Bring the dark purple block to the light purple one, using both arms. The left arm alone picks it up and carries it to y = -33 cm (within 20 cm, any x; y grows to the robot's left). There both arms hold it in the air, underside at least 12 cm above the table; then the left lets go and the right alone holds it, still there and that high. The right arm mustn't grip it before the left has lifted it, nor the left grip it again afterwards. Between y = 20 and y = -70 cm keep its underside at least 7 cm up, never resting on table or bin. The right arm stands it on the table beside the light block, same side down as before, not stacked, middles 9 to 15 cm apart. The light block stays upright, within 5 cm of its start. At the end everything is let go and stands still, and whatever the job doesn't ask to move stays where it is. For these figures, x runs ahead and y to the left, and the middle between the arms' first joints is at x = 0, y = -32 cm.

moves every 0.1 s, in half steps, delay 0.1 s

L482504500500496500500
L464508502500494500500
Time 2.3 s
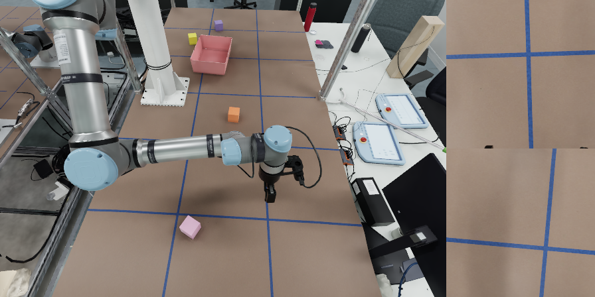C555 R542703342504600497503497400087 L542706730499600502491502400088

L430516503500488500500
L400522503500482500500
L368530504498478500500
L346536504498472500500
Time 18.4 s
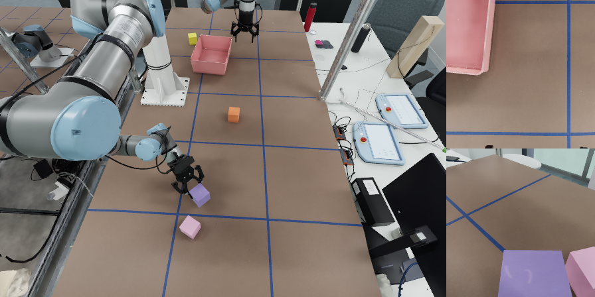C555 R475729349550567445426500433058 L531679555500600500600500494087

R500506498
hold
hold
hold
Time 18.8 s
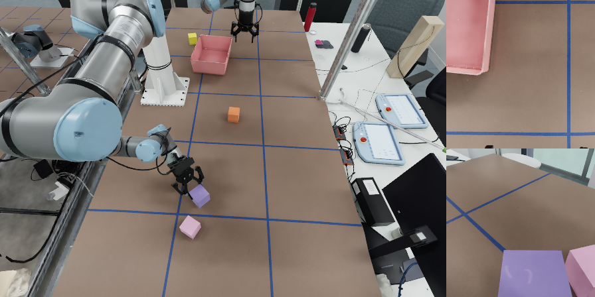C555 R475729349550567445426500433058 L531679555500600500600500494087

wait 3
R500520500
R500540500
R500566500
R500584502
R500584502
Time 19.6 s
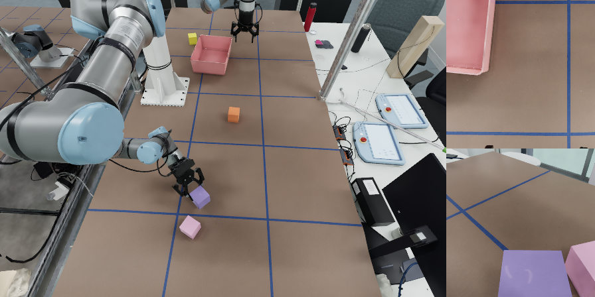C555 R475733348550567445425500433058 L531679555500600500600500494087

R500578502
R500560502
R498544502
R498528502
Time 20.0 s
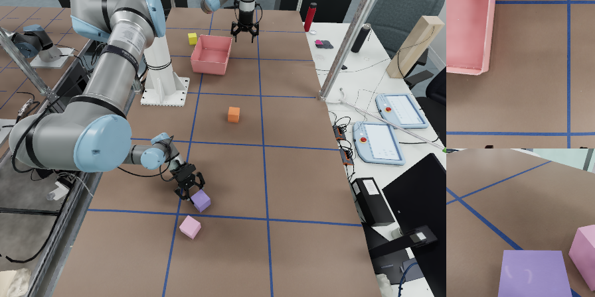C555 R475743348549567445425500433058 L531679555500600500600500494087

R498516502
R500508502
R500504502
hold
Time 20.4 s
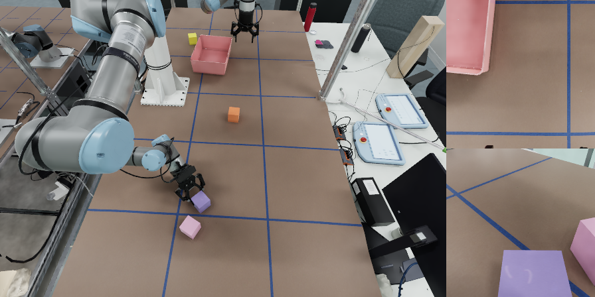C555 R475745349550567445425500433058 L531679555500600500600500494087

hold
hold
R500498500500500500529
R500498498500500500529
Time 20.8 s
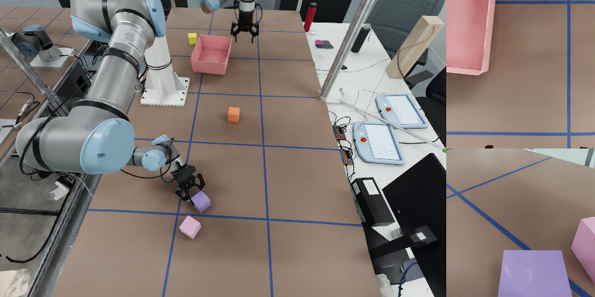C555 R475745349550567445426500433058 L531679555500600500600500494087

R500498498500500500529
R500498498500500500529
R493490507500500500523
R485480514500500500507
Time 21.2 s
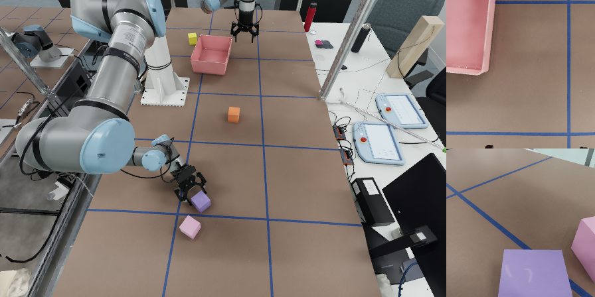C555 R475745349550567445426500433084 L531679555500600500600500494087

R475456527
R464436538
R460406542
R459382545
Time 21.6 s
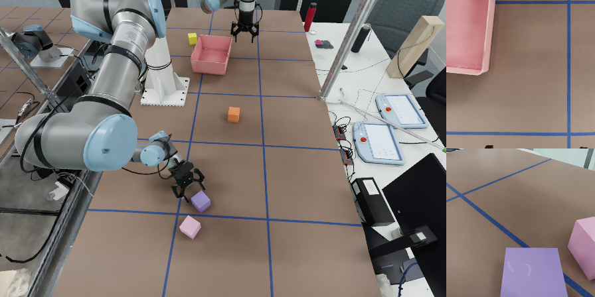C555 R472740353550567445426501433087 L531679555500600500600500494087

R466376538
R471378531
R480400524
R486418518
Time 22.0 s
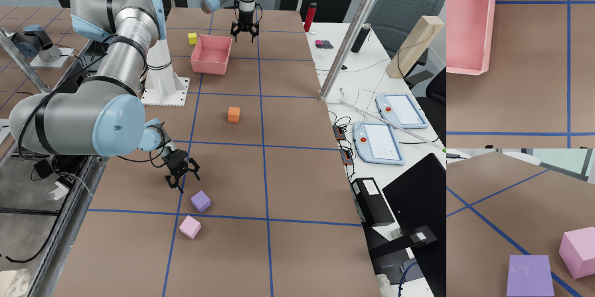C555 R467725357550567445426501433087 L531679555500600500600500494087

R491446511
R494466505
R498482502
R498492500
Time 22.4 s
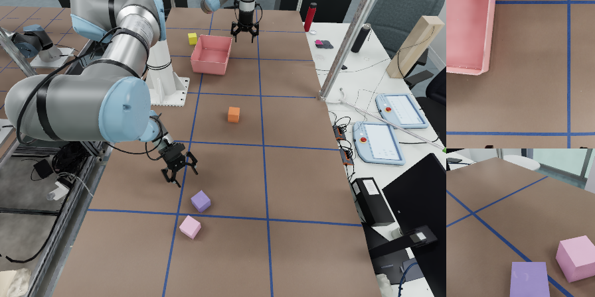C555 R466719358550567445426501433087 L531679555500600500600500494087

hold
hold
hold
hold
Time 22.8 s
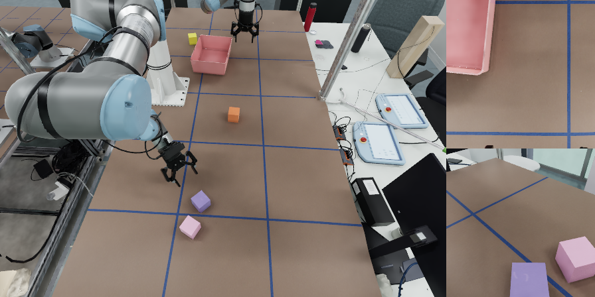C555 R466719358550567445426501433087 L531679555500600500600500494087

hold
hold
hold
hold
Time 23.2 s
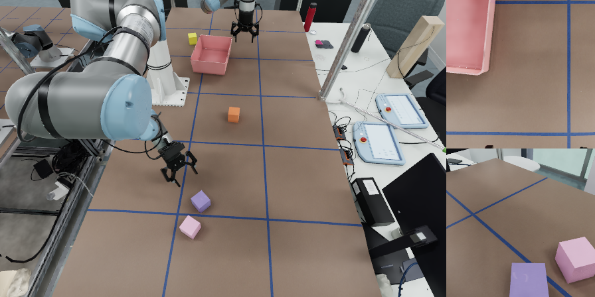C555 R466719358550567445426500433087 L531679555500600500600500494087

hold
hold
hold
hold
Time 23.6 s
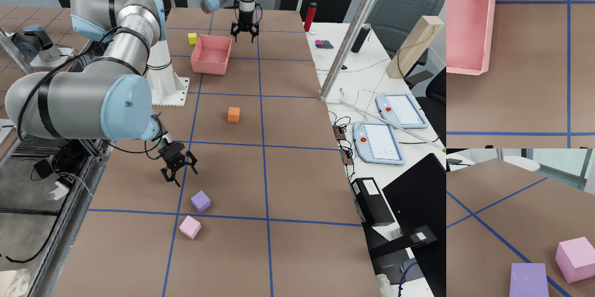C555 R466719358550567445426500433087 L531679555500600500600500494087

hold
hold
hold
hold
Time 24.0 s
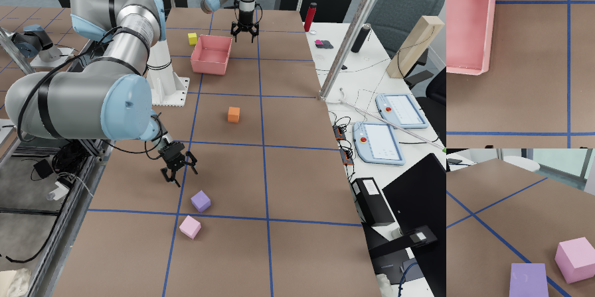C555 R466719358550567445426500433087 L530679555500600500600500494087

done
